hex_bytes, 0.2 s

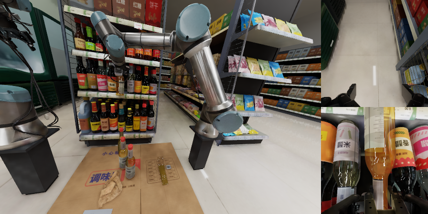R -312 -21 747, -32 31 90, -95 -4 -32, 28. L -892 -80 669, -10 88 46, 98 1 19, 88. Camera 641, 3 31 95, 99 -10 0

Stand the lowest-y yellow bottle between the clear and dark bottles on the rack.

7738007FD7F97EC7FEFF1800800800800800800000
